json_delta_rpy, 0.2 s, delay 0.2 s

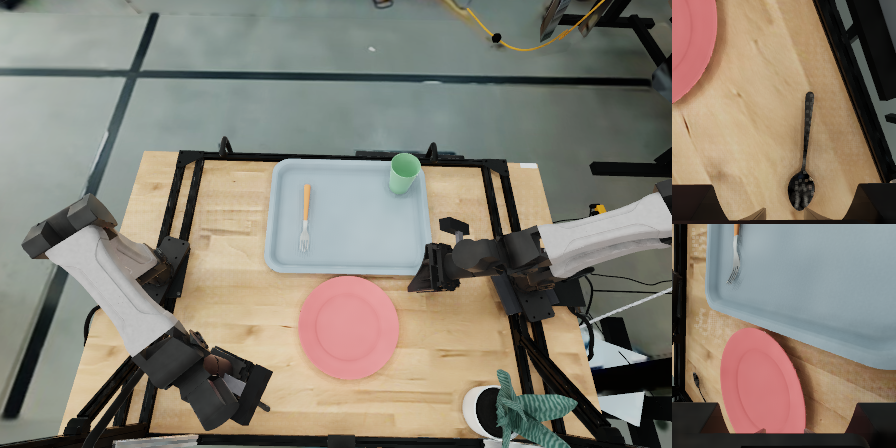R -45 -168 111, 11 70 -71, 15 -72 -68, 33. L -229 249 117, -8 -24 -97, -93 38 -2, 32. Camera -265 35 927, 43 -2 -90, 1 -100 2

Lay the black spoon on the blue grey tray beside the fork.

{"right": {"position": {"x": -14.3, "y": -2.6, "z": -23.8}, "rotation": {"roll": -1.7, "pitch": 0.1, "yaw": 2.0}}, "left": {"position": {"x": 3.1, "y": 0.1, "z": -7.6}, "rotation": {"roll": 0.2, "pitch": -0.2, "yaw": 0.3}}}
